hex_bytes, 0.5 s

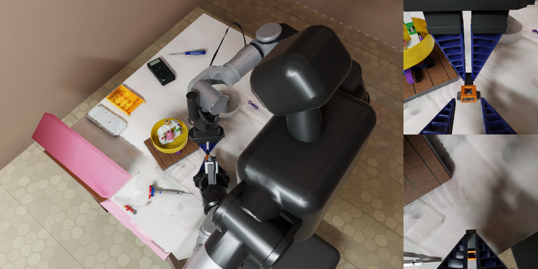R 15 1074 558, 0 100 -9, 100 0 10, 11. L 19 1074 510, -11 34 93, 99 0 11, 32. Camera 1153, -1 86 50, 100 1 0

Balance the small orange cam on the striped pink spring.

800800800800800800FFF7FE809846800800800B98
